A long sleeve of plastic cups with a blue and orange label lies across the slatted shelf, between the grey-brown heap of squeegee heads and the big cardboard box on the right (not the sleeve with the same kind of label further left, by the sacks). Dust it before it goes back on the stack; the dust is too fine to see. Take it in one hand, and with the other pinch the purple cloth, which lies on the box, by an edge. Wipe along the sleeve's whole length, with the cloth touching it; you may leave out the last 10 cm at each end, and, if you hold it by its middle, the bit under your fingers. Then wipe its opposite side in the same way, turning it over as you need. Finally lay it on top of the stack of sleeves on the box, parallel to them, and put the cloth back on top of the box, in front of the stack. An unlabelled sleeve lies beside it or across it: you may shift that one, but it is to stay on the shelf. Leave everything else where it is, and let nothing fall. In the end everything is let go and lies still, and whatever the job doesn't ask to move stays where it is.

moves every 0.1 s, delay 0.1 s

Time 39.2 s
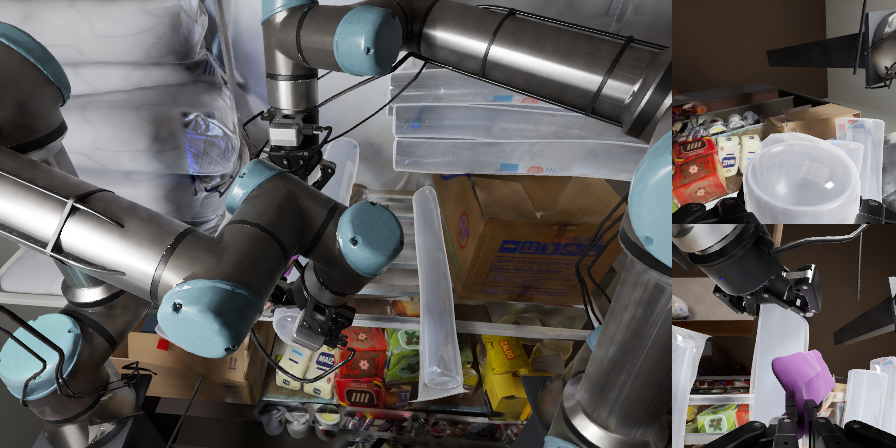C540 R479603378498598480400499508009 L477638354464588531411457517070

R497501476495499501491
R498500485497500500491
R499500492
R500500495
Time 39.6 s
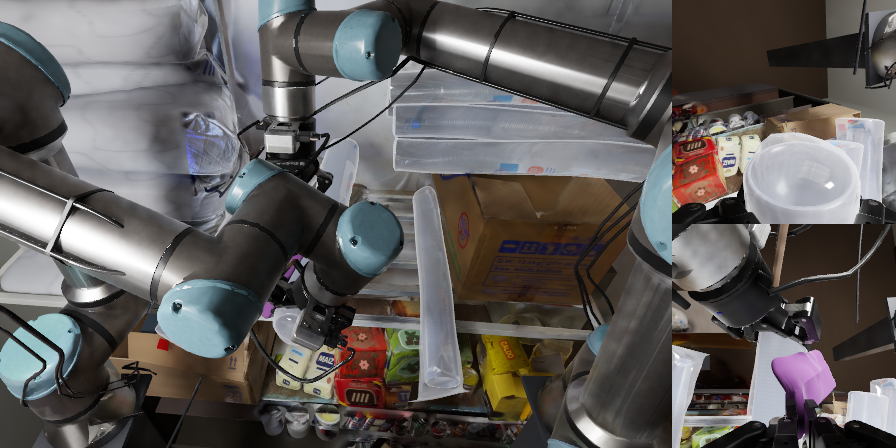C540 R478603372497597476400499507009 L477638354464588531411457517070

R500500497
hold
hold
hold
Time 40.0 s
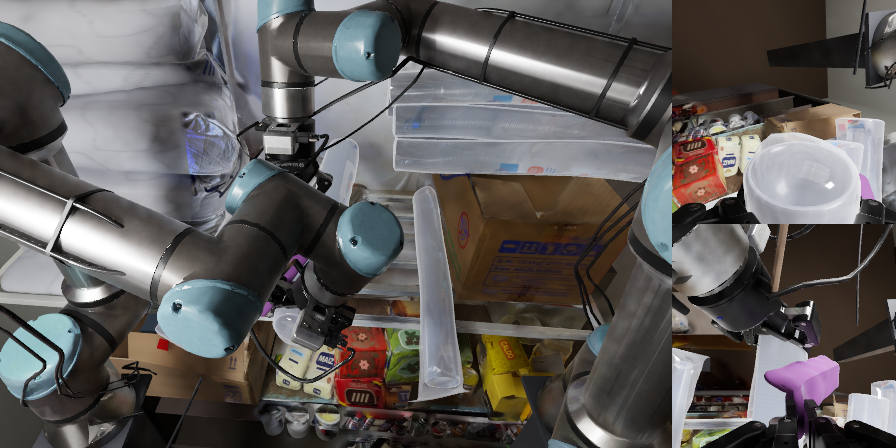C540 R478603372497597476400499507009 L477638354464588531411457517070

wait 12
R500494502
R499488503
R497472508501501500491
R495457512502502500491
